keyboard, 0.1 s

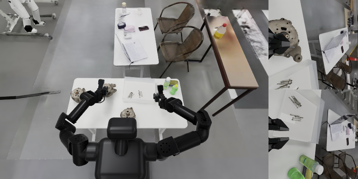R 232 1217 633, -11 71 70, 99 0 16, 18. L -235 1245 716, 20 64 74, 97 -2 -25, 0. Camera 1430, 2 87 49, 100 -3 0

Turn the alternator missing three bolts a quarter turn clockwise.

L> d14 f1 w24 k2 q4 j1
